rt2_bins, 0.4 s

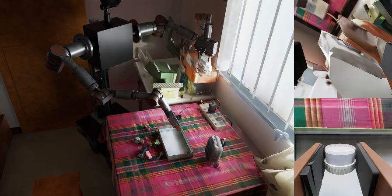R 648 -10 83, 35 32 -88, 84 -52 14, 29. L 478 427 344, 0 2 -100, -100 -3 0, 72. Camera 1400 -949 1117, -61 55 -56, 67 74 0

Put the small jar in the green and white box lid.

0 130 128 111 128 128 128 171 128 128 128 128 128 128 1
